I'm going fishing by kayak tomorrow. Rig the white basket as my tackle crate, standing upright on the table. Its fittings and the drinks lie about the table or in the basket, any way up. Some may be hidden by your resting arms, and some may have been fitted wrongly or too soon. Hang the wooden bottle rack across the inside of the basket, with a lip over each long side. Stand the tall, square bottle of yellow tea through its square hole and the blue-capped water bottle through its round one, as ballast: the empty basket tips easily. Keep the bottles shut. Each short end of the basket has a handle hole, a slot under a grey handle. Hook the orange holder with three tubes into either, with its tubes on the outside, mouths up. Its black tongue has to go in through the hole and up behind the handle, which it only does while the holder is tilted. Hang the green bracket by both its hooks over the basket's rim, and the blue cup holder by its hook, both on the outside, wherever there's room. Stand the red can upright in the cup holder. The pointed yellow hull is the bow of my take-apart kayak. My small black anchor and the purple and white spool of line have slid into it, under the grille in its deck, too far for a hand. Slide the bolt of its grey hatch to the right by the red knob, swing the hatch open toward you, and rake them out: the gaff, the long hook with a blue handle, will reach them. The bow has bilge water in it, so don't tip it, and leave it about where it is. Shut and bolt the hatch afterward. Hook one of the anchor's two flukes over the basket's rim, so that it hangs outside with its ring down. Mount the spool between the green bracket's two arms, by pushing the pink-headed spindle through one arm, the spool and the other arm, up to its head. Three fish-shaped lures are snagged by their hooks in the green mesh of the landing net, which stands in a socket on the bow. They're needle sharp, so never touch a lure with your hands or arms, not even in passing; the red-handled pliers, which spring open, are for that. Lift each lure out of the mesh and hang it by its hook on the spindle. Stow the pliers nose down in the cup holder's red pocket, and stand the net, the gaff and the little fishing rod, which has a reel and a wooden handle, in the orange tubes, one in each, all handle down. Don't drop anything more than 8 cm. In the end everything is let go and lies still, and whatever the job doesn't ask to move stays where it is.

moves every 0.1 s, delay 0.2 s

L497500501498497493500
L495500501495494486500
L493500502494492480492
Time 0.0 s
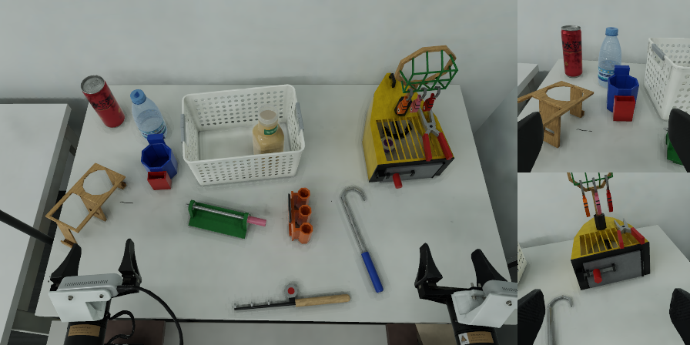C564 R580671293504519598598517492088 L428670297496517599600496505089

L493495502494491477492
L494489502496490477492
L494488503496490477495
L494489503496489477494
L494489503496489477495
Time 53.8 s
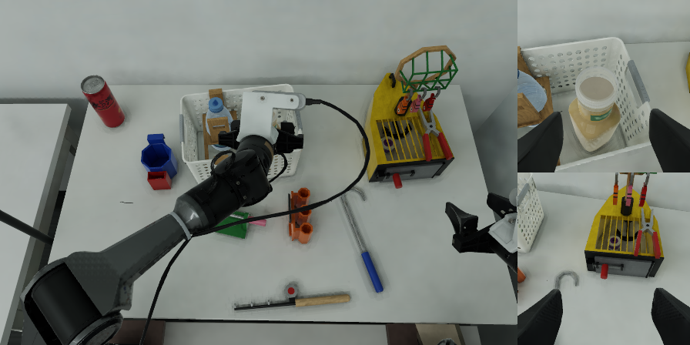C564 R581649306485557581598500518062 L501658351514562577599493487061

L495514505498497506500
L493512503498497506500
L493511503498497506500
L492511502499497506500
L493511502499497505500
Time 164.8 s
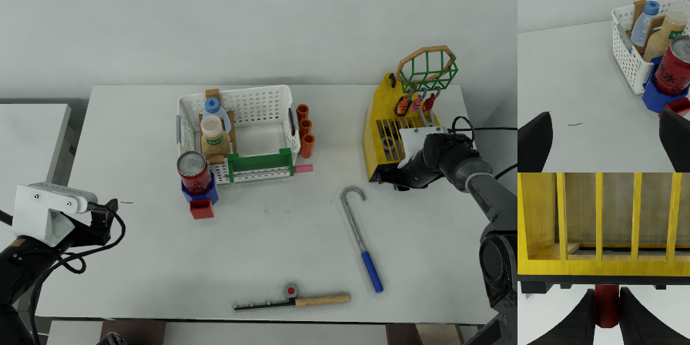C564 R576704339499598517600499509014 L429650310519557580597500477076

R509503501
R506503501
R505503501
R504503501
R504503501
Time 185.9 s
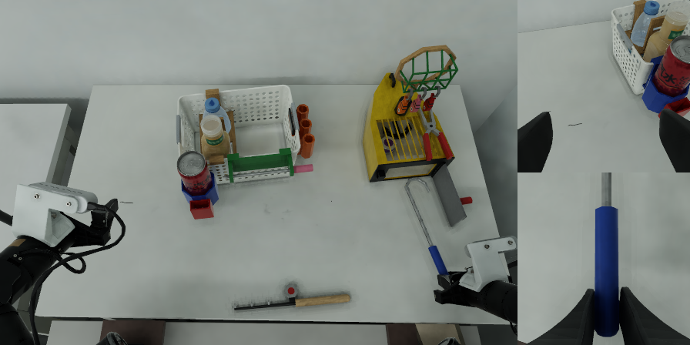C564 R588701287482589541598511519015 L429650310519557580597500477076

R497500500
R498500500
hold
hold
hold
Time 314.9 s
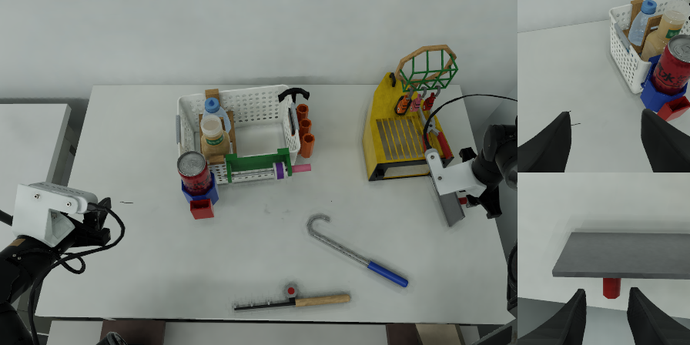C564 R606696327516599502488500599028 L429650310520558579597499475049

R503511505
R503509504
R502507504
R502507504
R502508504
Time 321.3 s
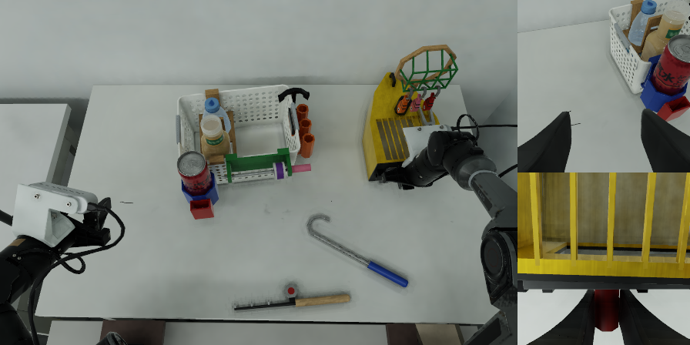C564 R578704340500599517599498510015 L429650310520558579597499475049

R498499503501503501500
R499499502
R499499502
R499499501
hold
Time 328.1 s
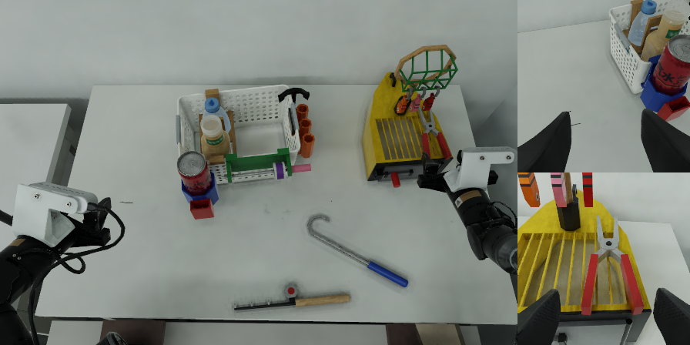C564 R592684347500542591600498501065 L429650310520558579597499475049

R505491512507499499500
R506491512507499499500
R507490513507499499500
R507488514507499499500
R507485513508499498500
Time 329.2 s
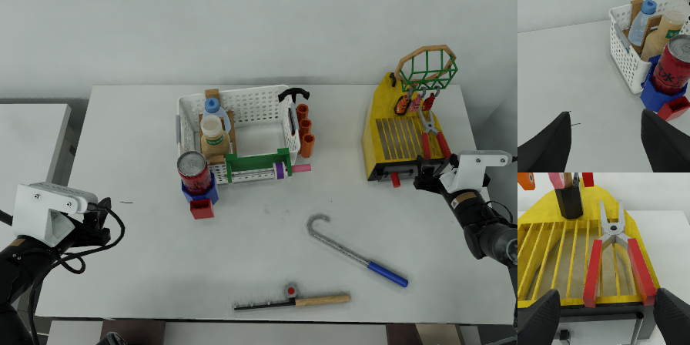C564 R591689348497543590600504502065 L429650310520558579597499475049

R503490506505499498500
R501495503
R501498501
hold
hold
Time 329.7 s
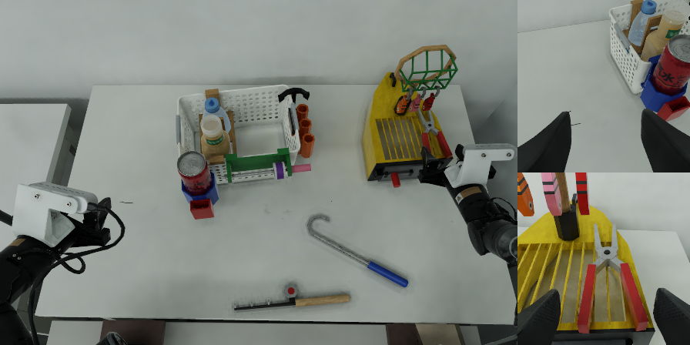C564 R593685351497537593600501503065 L429650310520558579597499475049

hold
hold
R500500505500499500500
R500500509500498500500
R501500512501497500500
R501502512500497501500
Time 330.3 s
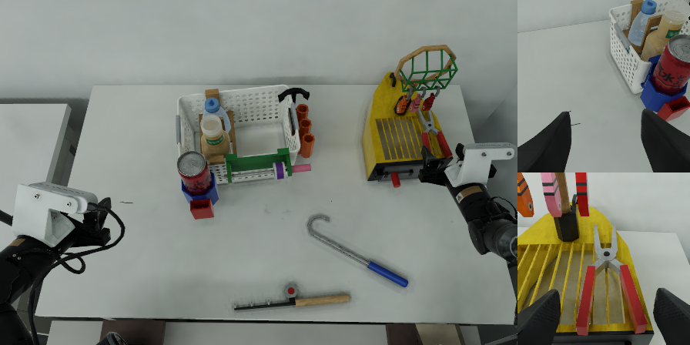C564 R593685353496537593600500504065 L429650310520558579597499475049

R500502513
R499502513
R499503514
R497504514
R497504513
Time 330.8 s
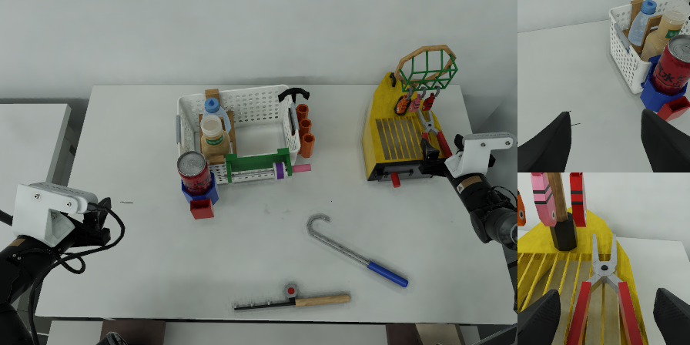C564 R594686358493536593600500507065 L429650310520558579597499475049

R497504512
R498504509
R499504506
R499504505
R499505504500500500500
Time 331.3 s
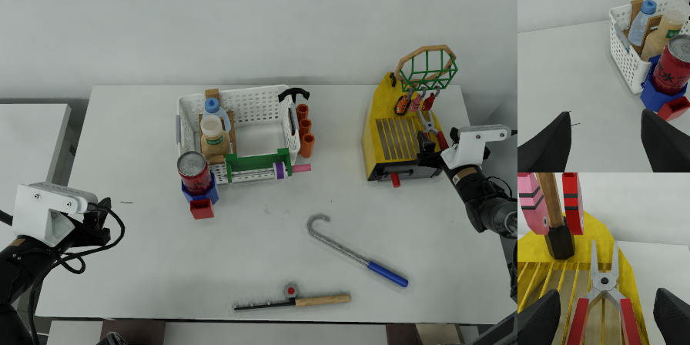C564 R593687363493536593600501508065 L429650310520558579597499475049

R499505503
R499504502
R498501503
R498498503
R498496502
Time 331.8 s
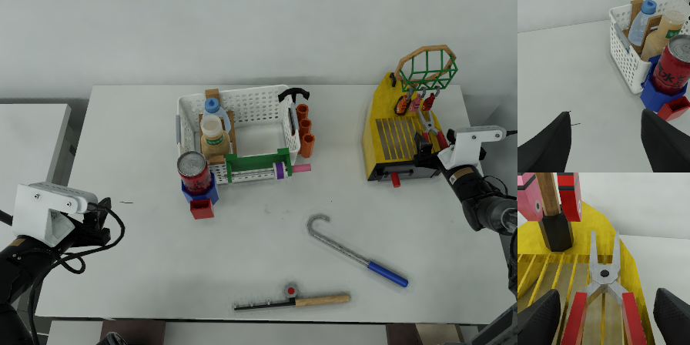C564 R593691364492537593600501508065 L429650310520558579597499475049

R498495502
R498495501
R498495501
R497496501
R498496501
R499496501
R499497500
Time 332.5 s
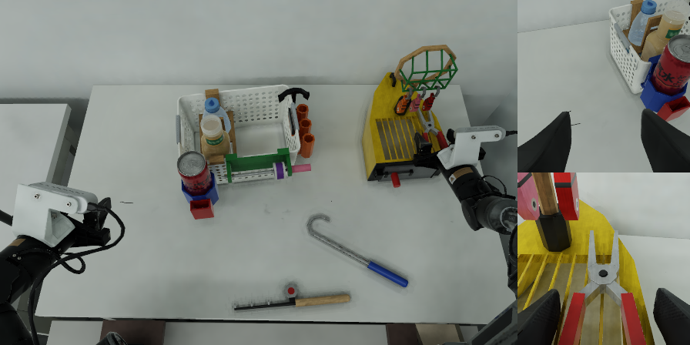C564 R593691364493537593600501508065 L429650310520558579597499475049

R500497500
R500497500
R500498500
hold
hold
hold
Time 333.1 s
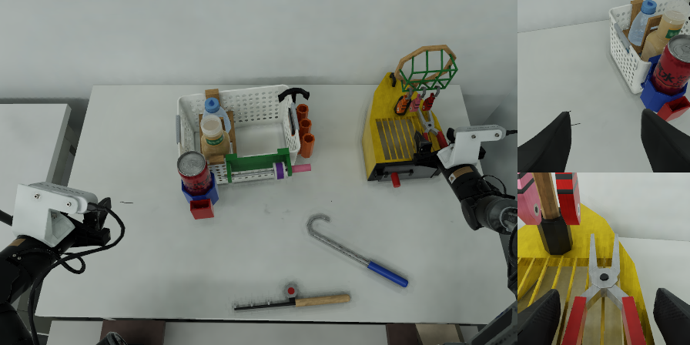C564 R593690364493536593600501508065 L429650310520558579597499475049

hold
R499501500
R499501500499500500474
R499501500499500500474
R500501500500501500487
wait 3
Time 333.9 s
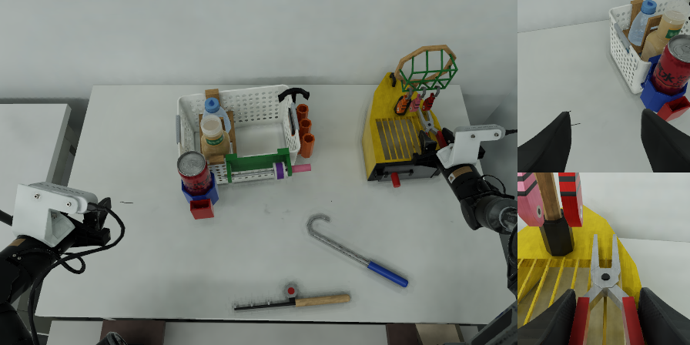C564 R593690364493536593600501508043 L429650310520558579597499475049

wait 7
R500496497
R500491496
R500489492
R500490490
R501493482
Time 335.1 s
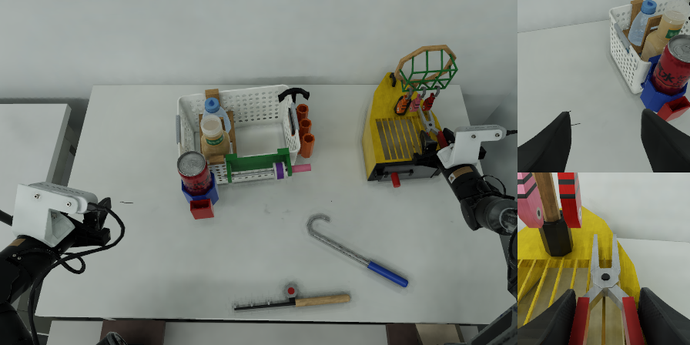C564 R593689364494536593600500507043 L429650310520558579597499475049

R504495475
R505494471499500500500
R505492471
R504488471501502498500
R504486470501504497500
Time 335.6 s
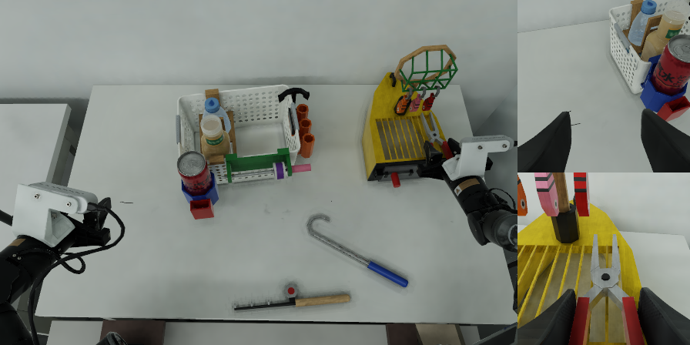C564 R593686354494538592600500507043 L429650310520558579597499475049

R505484476500506494500
R509485483498508493500
R510485489494511492500
R508484491491513492500
R499484493487510496500
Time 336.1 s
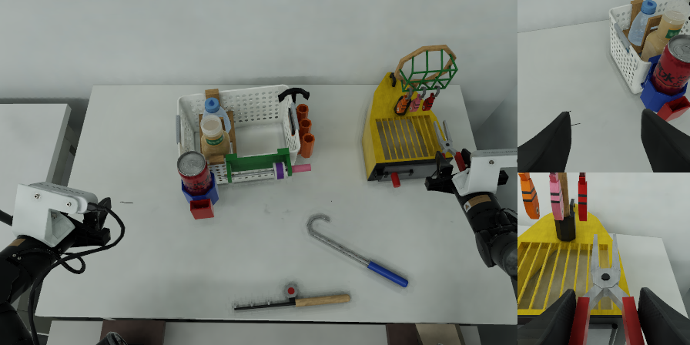C564 R595679345502537593600492501043 L429650310520558579597499475049

R491483495486507499500
R477485497485502504500
R468488498486497506500
R469491499488495506500
R473494502490494505500
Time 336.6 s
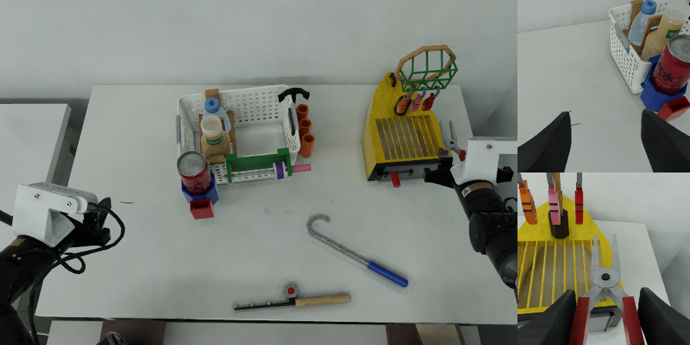C564 R591671342513551585599489492043 L429650310520558579597499475049

R476495504492493504500
R480496505494494503500
R483498505495494502500
R487500504495496501500
R490502506495497501500
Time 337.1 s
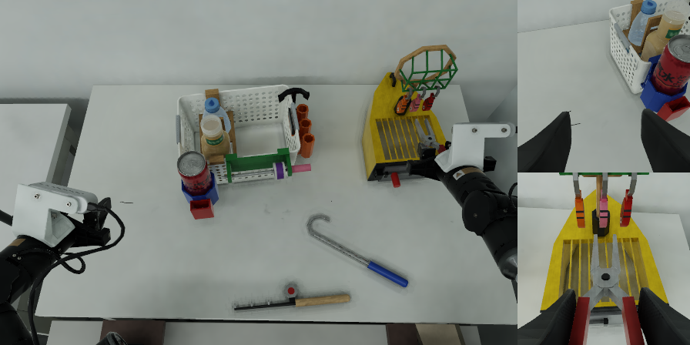C564 R579666342501559580600497500042 L429650310520558579597499475049

R493504508496498501500
R495505509496498500500
R495505510496498500500
R495504510496498500500
R496504508497498500500
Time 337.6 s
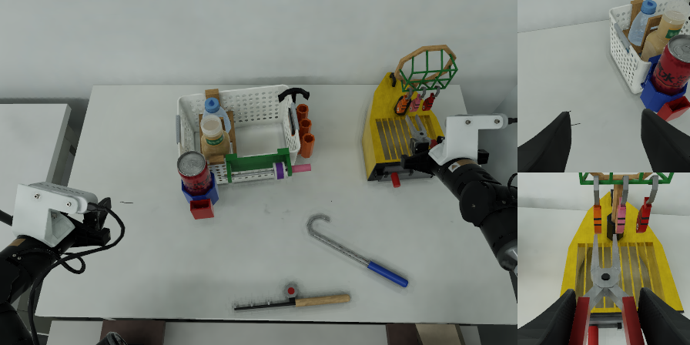C564 R576665345498561579600500503042 L429650310520558579597499475049

R498505505497498499500
R499506503497498499500
R500506503497499499500
R500505503
R500505503
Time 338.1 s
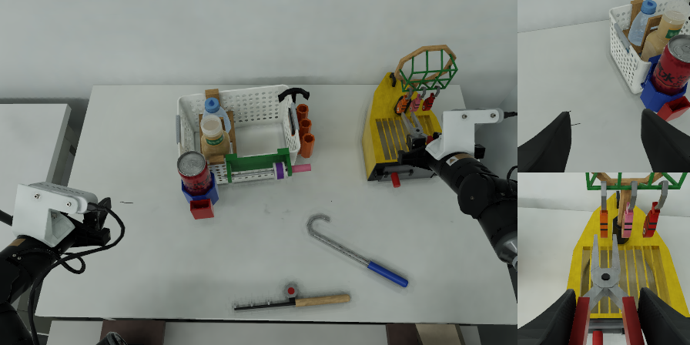C564 R575665346496562579600500505042 L429650310520558579597499475049

R500504502
R500503500
hold
hold
hold
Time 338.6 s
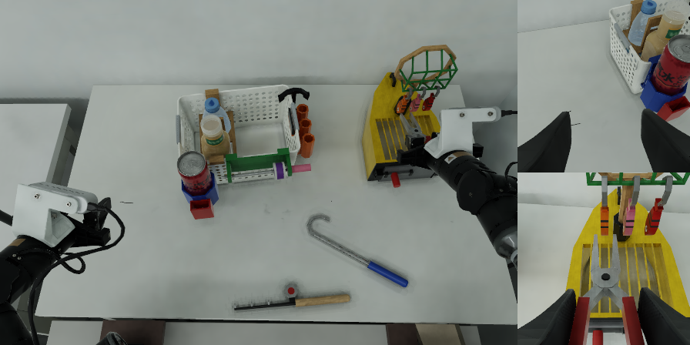C564 R575666347496564577600500505042 L429650310520558579597499475049

R500500502
R499499504
R499499505
R499498504
R499499504
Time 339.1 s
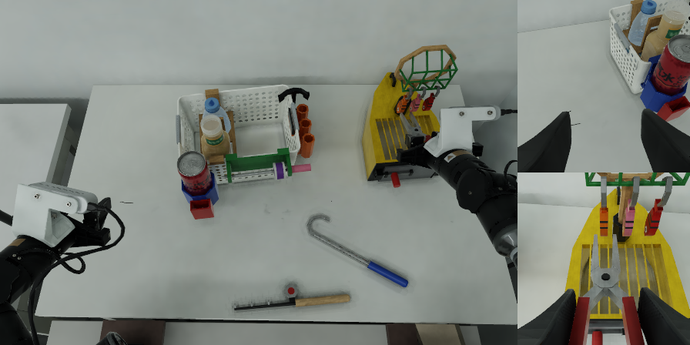C564 R575666348496564577600500505042 L429650310520558579597499475049

R499499504
R499499504
R499499504501500500500
R499499505
R500498505
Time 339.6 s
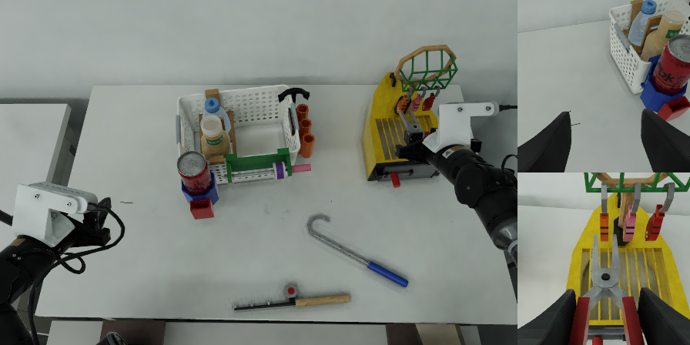C564 R575666349496564577600500505042 L429650310520558579597499475049

R500497506
R500496506
R500497506
R499497506
R499497507
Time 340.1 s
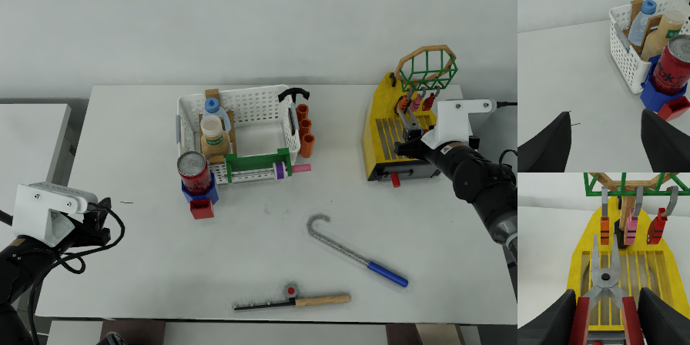C564 R575667351496564577600500505042 L429650310520558579597499475049

R499496507
R500496508
R500495507
R500496505
R500496502
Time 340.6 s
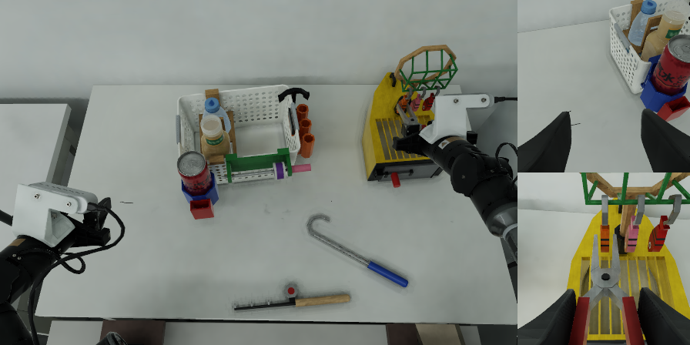C564 R574667354496564577600500505042 L429650310520558579597499475049

R500497501
R500496500
R500496500
R500496500
R500496500
R500497500
R500497500
R500497500
R500497500
R500497500
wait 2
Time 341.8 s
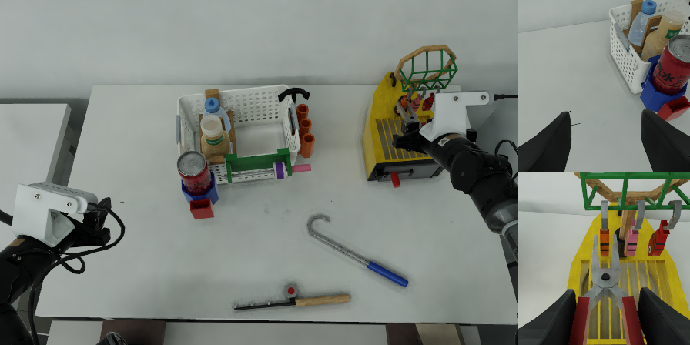C564 R574666354496564577600500505042 L429650310520558579597499475049

hold
hold
R500500501501500500460
R500500501501500500460
R500500500500500500465
R500501500500499500465
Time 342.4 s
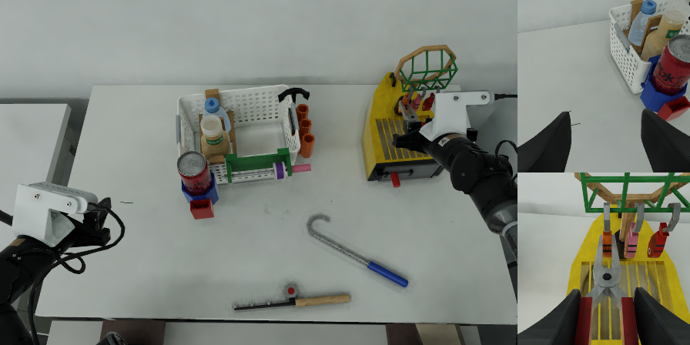C564 R574666355496563578600500505035 L429650310520558579597499475049

R500502499500499500465
R500499499
R500497499
R500495499
R500494499499501500490
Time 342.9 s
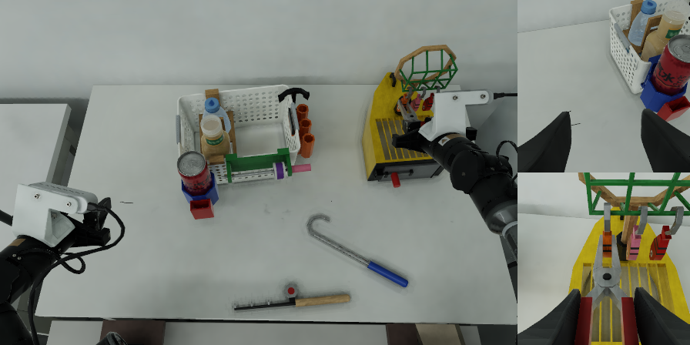C564 R574665355496563578600499506035 L429650310520558579597499475049

R500492499
R500491499
R500494499
R500497499
R500499497
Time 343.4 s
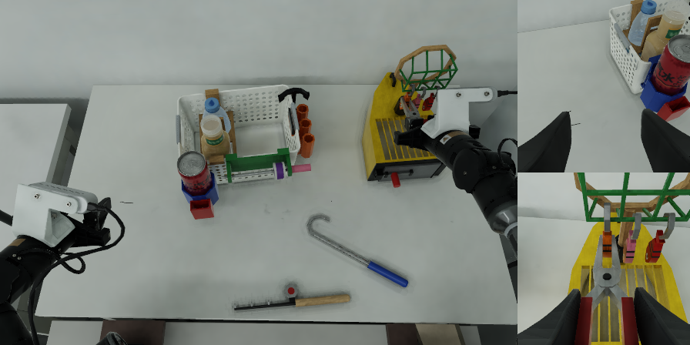C564 R574663355497563578600500505035 L429650310520558579597499475049

R500500495
R500501494
R501503493
R501504492
R501504492
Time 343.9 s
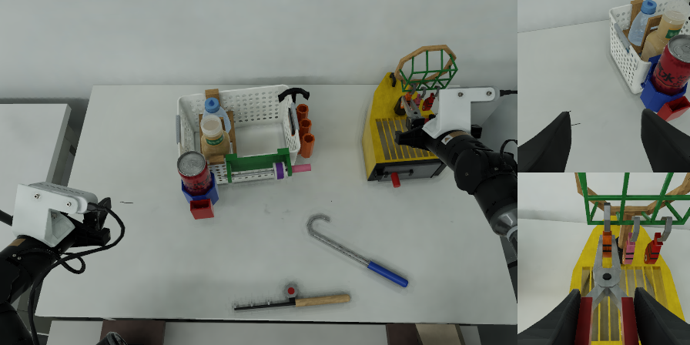C564 R574662354497562578600500505035 L429650310520558579597499475049

R500505491
R500505491
R500504493
R500503493
R500503492
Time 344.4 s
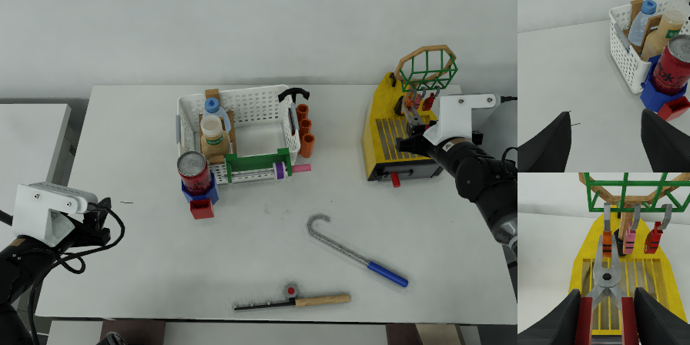C564 R574663351497563578600499505035 L429650310520558579597499475049

R501503491
R501503494
R501503497
R501503499
R501504499
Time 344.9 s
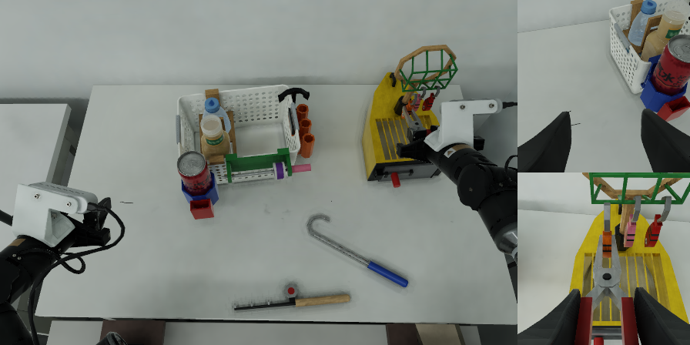C564 R574663348496563578600499506035 L429650310520558579597499475049

R501503499
R501503499
R501503500
R501502500
R501502500
R501502500
R501502500
R501502500
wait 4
R497503491499500501490
R494504482498499501490
R482507478496498503490
R470508478494496505490
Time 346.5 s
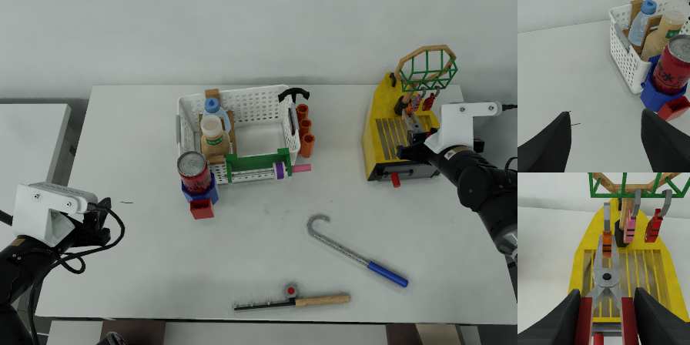C564 R574664347496564577600500505035 L429650310520558579597499475049

R469509483493496505490
R469511480492496504490
R468512476492496503490
R466514473492497503490
R475511479493498502490
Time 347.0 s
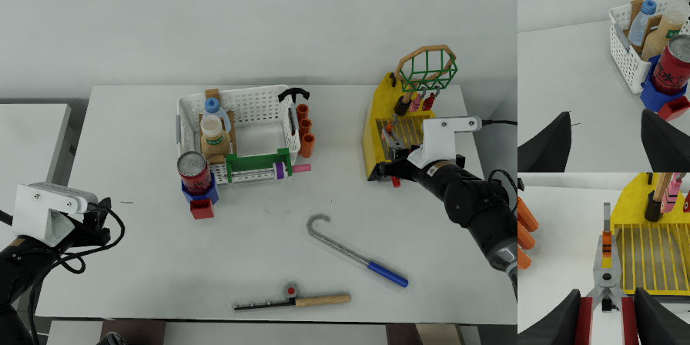C564 R564668339489569572599506509035 L429650310520558579597499475049

R478511477494497501490
R477513473494496499490
R473515468493496499490
R480513474494497499490
R483513474495497498490
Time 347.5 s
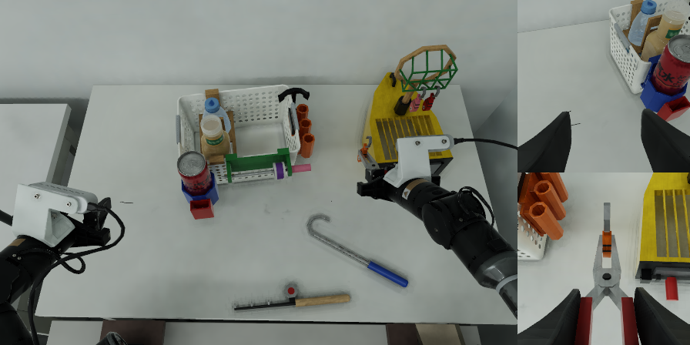C564 R552672330484574565599510513035 L429650310520558579597499475049

R482514471496496496490
R479517466495495495490
R486513474496496496490
R485513475497496495490
R482514473498495494490
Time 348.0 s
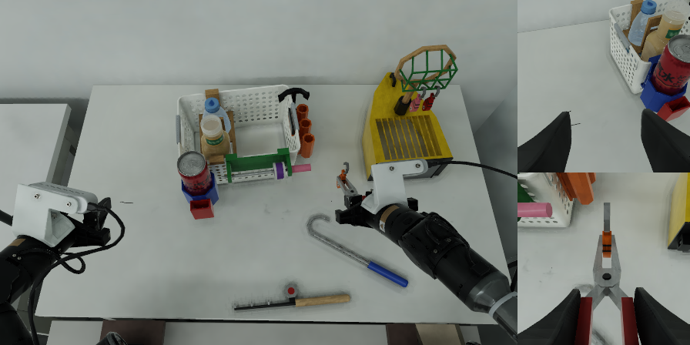C564 R541677317480578559598511519035 L429650310520558579597499475049

R482514474498496493490
R479512478499498492490
R475511481501498491490
R481509488501500491490
R478504495503502492490
